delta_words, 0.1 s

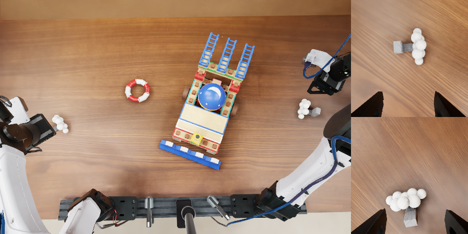R 463 655 318, -12 99 1, 58 6 81, 56. L -388 616 154, -25 91 34, 82 2 57, 45. Camera 780, 0 95 30, 100 0 0

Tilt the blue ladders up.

R left 25 up 27 away 23 tipaway 1 cw 11 tipright 3 close 1 L right 26 up 22 near 17 tipaway 6 cw 1 tipleft 3 open 1
